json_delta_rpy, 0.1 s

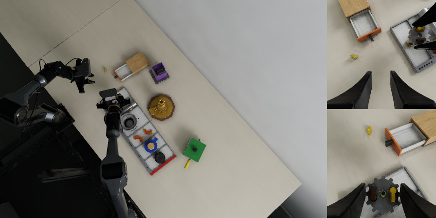R 287 208 70, 32 58 -75, 88 -48 -1, 50. L 250 331 134, 44 -24 -87, -49 -87 0, 27. Camera 278 -204 1387, 12 16 -98, 79 -61 0

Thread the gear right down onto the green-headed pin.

{"right": {"position": {"x": 0.1, "y": 0.2, "z": -0.5}, "grip": 0.45}}
